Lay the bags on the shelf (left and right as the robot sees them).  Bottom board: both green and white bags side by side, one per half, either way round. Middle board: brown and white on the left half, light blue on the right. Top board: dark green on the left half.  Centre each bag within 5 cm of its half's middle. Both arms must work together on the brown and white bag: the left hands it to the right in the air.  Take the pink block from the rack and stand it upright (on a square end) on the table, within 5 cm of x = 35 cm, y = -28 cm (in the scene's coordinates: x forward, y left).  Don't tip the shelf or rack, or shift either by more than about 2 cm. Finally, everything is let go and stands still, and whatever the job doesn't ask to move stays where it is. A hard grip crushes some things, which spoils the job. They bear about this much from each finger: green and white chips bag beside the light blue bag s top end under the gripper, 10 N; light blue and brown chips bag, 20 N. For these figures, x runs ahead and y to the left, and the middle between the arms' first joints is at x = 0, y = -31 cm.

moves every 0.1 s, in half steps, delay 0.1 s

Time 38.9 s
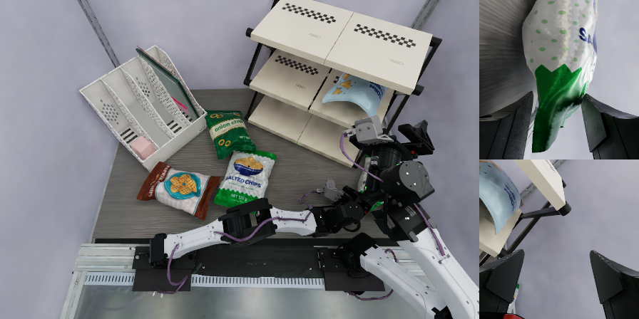C561 R594628345536485592553422466086 L609714326574530560516405527058

L504508512502498499460
L502508513
L502508513
L501508511
L501508511
L501510511
L501508511
L501508511
L501508511
L501508511
L502508513
L501508511
L501508511
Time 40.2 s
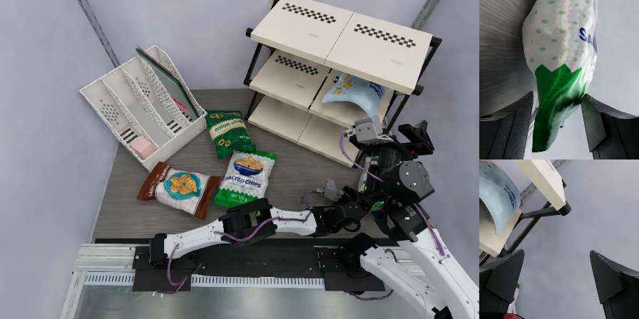C561 R594628345536485592553422466086 L609714326574529560516405526057

L500508509
L500506509
L500508509
L500508509
L500508509
L500508509
L500508509
L500508509
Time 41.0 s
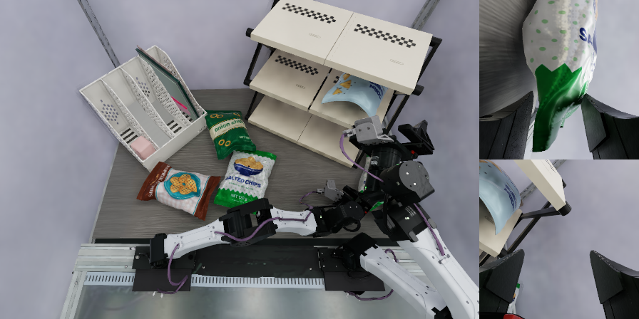C561 R594628345536485592553422466086 L609714327575528560515405526057

L497508508
L496508506
L496506505
L496506505
L496506505
L496506505
L496506505
L496506505
L496506505
L497506504
L496506502
